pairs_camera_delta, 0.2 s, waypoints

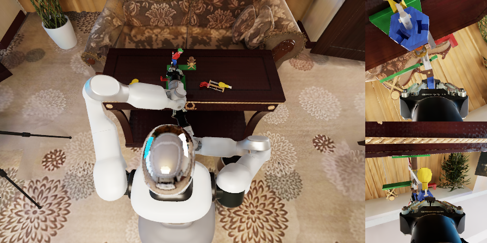R -53 -141 1174, -34 -93 13, -93 31 -18, 0. L -47 -330 1170, -6 -77 64, -92 -21 -34, 17. Camera 1054, 1 -49 -87

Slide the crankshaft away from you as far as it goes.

R: position x=-1 y=+0 z=+0 rotation rx=+0.1 ry=+0.0 rz=+0.0 | L: position x=-3 y=+5 z=+10 rotation rx=+0.0 ry=-0.1 rz=+0.0 grip=-17
